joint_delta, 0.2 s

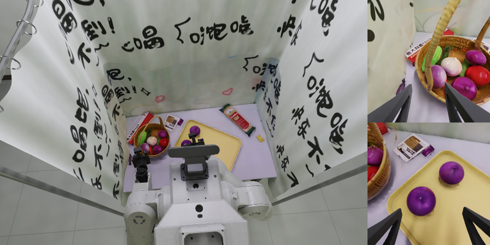R joints 5 -24 38 124 -47 -49 -48, 443 -36 144, 71 17 -69, 24 -97 1, 89. L joints -37 9 6 -135 19 37 -18, 390 303 179, 85 17 -50, 20 -98 0, 48. Camera -118 45 1492, 47 -3 -88, -8 -100 -2

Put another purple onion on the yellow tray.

done
